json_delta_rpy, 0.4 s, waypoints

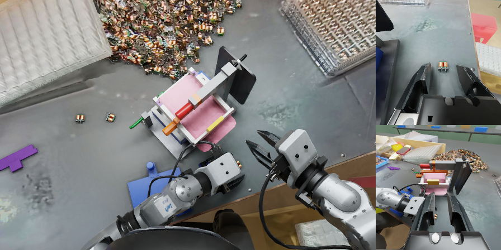R 241 -120 178, 66 63 -40, 69 -72 0, 22. L 217 -104 15, 43 -73 -53, -86 -50 -1, 49. Camera 107 3 718, 28 0 -96, 2 -100 0

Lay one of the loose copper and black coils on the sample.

{"right": {"position": {"x": -0.2, "y": 0.1, "z": 0.0}, "rotation": {"roll": 0.0, "pitch": 0.0, "yaw": 0.1}}, "left": {"position": {"x": 1.1, "y": -3.4, "z": -3.7}, "rotation": {"roll": -0.1, "pitch": 0.0, "yaw": 0.0}}}
